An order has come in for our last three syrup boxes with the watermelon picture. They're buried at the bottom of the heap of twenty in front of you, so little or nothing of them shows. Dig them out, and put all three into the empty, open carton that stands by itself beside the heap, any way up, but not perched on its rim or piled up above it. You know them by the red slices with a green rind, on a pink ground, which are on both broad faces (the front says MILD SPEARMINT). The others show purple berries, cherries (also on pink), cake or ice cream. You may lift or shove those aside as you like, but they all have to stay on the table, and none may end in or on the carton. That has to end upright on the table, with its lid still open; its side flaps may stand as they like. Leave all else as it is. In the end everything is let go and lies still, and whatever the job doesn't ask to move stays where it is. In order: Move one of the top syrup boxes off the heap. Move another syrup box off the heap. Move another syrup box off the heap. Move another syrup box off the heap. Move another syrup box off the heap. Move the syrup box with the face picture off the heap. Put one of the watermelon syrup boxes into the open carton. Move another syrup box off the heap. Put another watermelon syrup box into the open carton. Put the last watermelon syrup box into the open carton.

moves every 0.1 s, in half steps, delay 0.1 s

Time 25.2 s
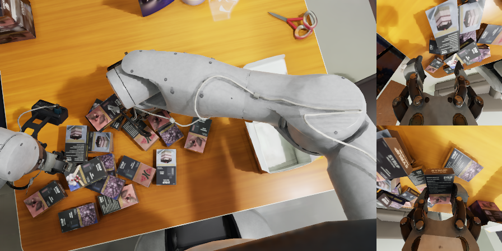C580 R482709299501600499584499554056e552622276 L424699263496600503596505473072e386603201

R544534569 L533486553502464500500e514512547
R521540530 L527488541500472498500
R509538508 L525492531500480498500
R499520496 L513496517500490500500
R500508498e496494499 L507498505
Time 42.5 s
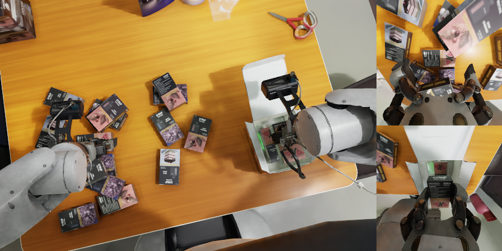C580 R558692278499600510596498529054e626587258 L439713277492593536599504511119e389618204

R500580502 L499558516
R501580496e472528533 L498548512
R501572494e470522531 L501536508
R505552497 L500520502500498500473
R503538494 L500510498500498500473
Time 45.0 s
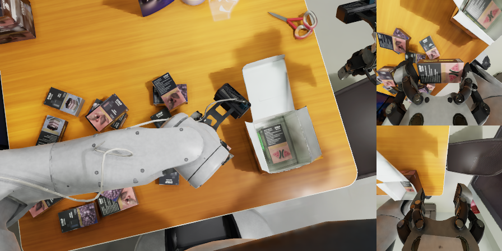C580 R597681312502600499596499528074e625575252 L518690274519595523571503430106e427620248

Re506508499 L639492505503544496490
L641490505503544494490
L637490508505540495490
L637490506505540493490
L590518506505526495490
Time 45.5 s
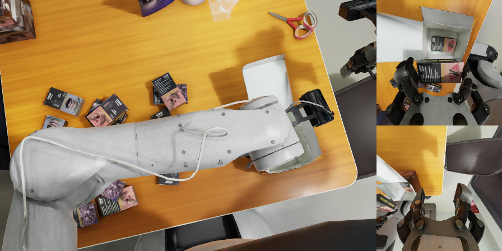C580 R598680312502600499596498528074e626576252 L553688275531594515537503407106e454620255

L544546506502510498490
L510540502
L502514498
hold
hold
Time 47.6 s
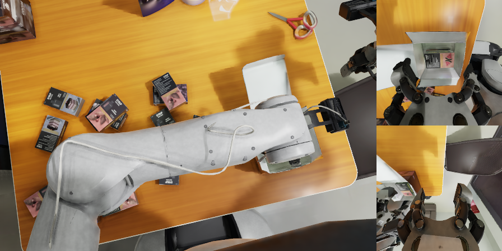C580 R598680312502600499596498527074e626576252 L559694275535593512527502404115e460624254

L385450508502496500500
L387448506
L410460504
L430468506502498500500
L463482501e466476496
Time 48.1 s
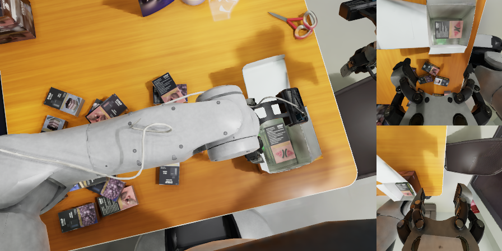C580 R598680312502600499596498527074e626576252 L536683276535593514529503404115e438620253

L487492502e487480502
hold
hold
hold
hold
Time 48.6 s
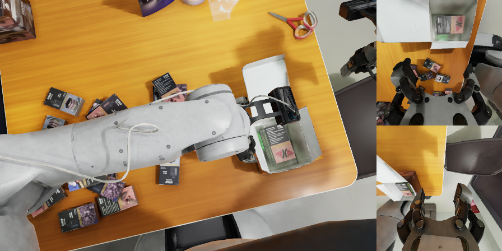C580 R598680312502600499596498527074e626576252 L531681276535593514529504404115e434617252

hold
hold
hold
hold
hold
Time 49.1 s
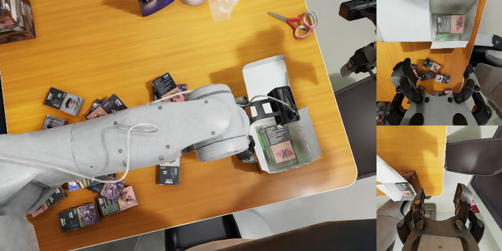C580 R598680312502600499596498527074e626576252 L531681276535593514529504404115e434617252

hold
hold
hold
hold
hold
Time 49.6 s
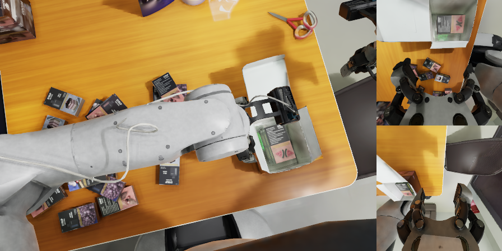C580 R598680312502600499596498527074e626576252 L531681276535593514529504404115e433617252

done
